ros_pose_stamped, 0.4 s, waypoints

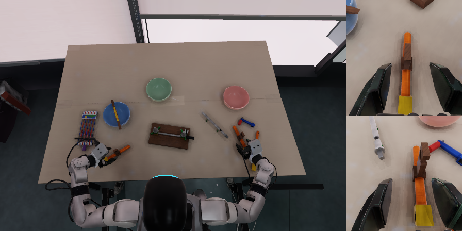R 292 -338 42, 80 34 -49, 38 -92 -2, 49. L 246 263 57, 42 -63 -66, -83 -56 0, 48. Camera -1 -8 1077, 39 -1 -92, -1 -100 0
right_pose: {position: {x: 0.2916, y: -0.3378, z: 0.0416}, orientation: {x: -0.846, y: -0.162, z: -0.496, w: 0.107}}
right_gripper: {position: 0.0487}
left_pose: {position: {x: 0.2462, y: 0.2629, z: 0.0571}, orientation: {x: 0.803, y: -0.429, z: 0.365, w: 0.194}}
left_gripper: {position: 0.0484}

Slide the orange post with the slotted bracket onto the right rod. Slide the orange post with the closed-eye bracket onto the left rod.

right_pose: {position: {x: 0.3007, y: -0.3487, z: 0.0350}, orientation: {x: -0.853, y: -0.154, z: -0.489, w: 0.097}}
right_gripper: {position: 0.0476}
left_pose: {position: {x: 0.2447, y: 0.2720, z: 0.0434}, orientation: {x: 0.811, y: -0.442, z: 0.335, w: 0.187}}
left_gripper: {position: 0.0481}
